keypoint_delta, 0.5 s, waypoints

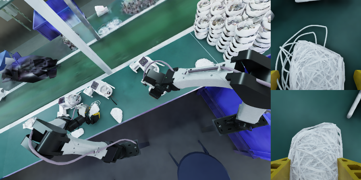R -71 657 263, -35 91 23, 54 0 84, 51. L -530 707 173, 34 66 67, 89 0 -45, 93. Camera 719, -27 89 37, 96 29 0

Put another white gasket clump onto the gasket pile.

R582468517511490556472490485 L500501499505501497497504500
